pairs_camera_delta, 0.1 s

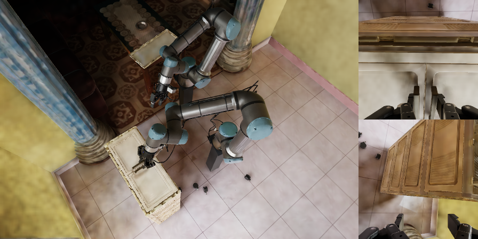R -150 -90 1487, -34 82 47, -57 22 -80, 72. L -201 245 1278, -34 63 69, 58 72 -37, 37. Camera 2162, 0 -46 -89

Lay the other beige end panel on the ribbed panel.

R: position x=+0 y=+0 z=+0 grip=+1 | L: position x=-1 y=-1 z=-2 grip=+29
